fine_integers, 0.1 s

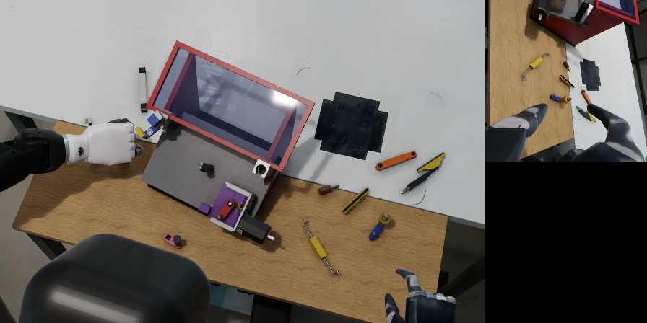R 322 -296 219, 63 49 -60, 71 -5 70, 41, tips 2 85 169, 1 144 182, -12 97 120, -32 101 120, -51 103 119. L 495 279 43, 59 15 -79, 24 -97 0, 25, tips -13 108 156, -14 158 161, 5 116 106, 20 117 104, 41 119 105. Camera -16 -147 1315, 39 13 -91, 31 -95 0
32173,-29616,21899,17258,20307,12970,4117,152,8508,16939,111,14434,18234,-1198,9666,12007,-3211,10069,11959,-5069,10349,11868,49505,27876,4287,-28786,-3554,-9810,2458,-1326,10841,15600,-1353,15816,16097,475,11589,10633,2015,11652,10361,4110,11943,10451

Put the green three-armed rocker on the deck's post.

32167,-29629,21880,17286,20285,12973,3988,146,8498,16941,111,14453,18235,-1198,9666,12006,-3211,10069,11959,-5069,10349,11868,46888,27945,3900,-29177,-2138,-9515,0,-1327,10832,15603,-1353,15821,16097,473,11590,10628,2015,11652,10360,4110,11943,10451
